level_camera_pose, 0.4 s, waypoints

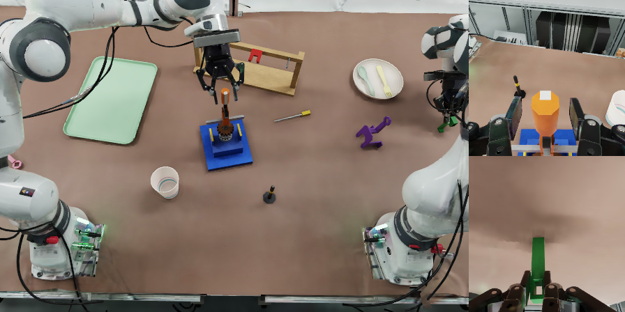R 799 1034 658, 10 71 -70, 99 2 16, 17. L -11 804 573, 19 48 -85, -98 1 -22, 51. Camera 1100, 2 90 44, 100 -2 0
R700759414510571430599502516017 L497701393519548415402501478051

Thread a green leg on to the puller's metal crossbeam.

R701758414511571430599502517000 L497700394520549415402501478051
